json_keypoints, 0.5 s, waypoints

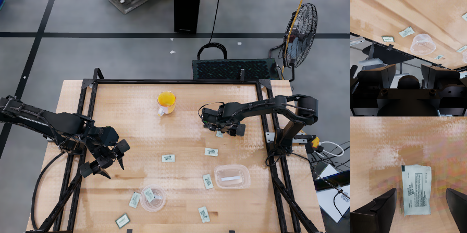R 92 -216 24, 15 -7 -99, -25 -97 3, 50. L -141 224 195, -52 -37 -77, 58 -81 0, 49. Camera -307 6 1039, 42 0 -91, 1 -100 0
{"right": {"points": [73.4, -207.5, 142.1, 100.7, -181.9, 22.8, 83.1, -249.3, 24.7]}, "left": {"points": [-78.5, 269.3, 287.3, -121.1, 196.4, 195.4, -161.3, 252.5, 195.4]}}

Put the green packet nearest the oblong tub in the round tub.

{"right": {"points": [73.9, -205.7, 128.8, 101.1, -180.4, 9.6, 83.9, -247.2, 11.5]}, "left": {"points": [-78.5, 269.4, 287.2, -120.9, 196.1, 195.2, -161.7, 253.1, 195.2]}}
